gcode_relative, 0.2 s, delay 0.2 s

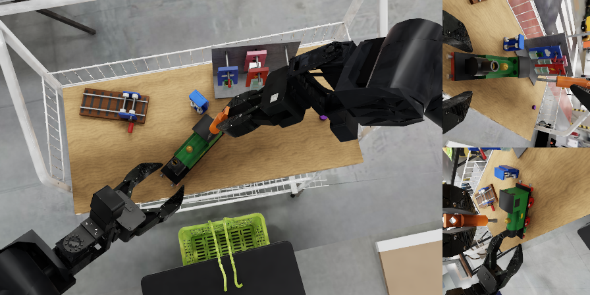R 422 -83 246, 9 71 -70, -85 43 32, 19. L 370 38 113, 46 -73 -50, -84 -54 1, 65. Camera 205 -27 979, 23 -6 -97, -24 -97 0

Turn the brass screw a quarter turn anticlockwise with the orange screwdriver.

T1 G91 G1 X0.0 Y0.0 Z0.0 A0.0 B0.0 C0.0 S0.0
T2 G91 G1 X2.5 Y0.8 Z-2.7 A0.0 B0.0 C0.0 S66.9
